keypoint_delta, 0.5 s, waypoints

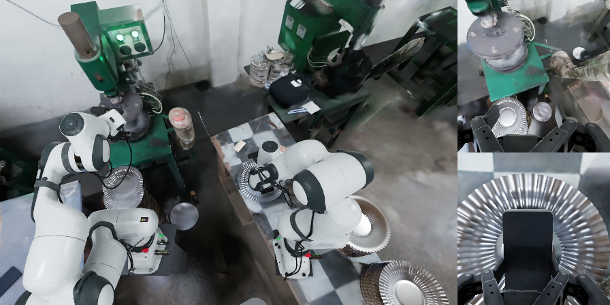R 190 1217 510, 3 100 -1, 93 -2 35, 74. L -437 862 556, 0 89 46, 100 2 -4, 90. Camera 1245, 1 87 49, 100 -1 0

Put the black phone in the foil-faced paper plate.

R494506514480498495508502508
